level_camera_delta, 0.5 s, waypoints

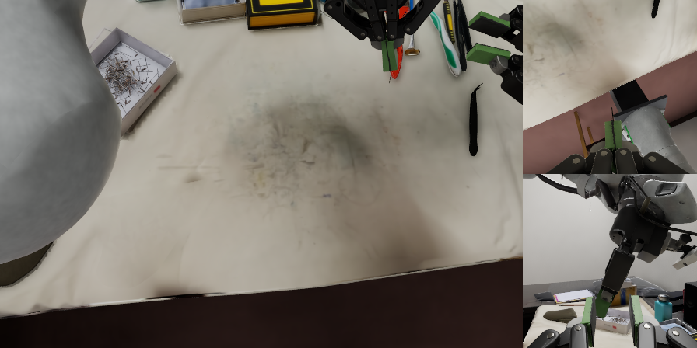R 257 595 421, -95 -28 16, 17 0 99, 35. L 161 630 417, 25 85 -46, 94 -33 -10, 0. Camera 841, 2 92 39, 100 -2 0

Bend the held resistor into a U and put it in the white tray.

R500500500500500500499 L561458510498508494499
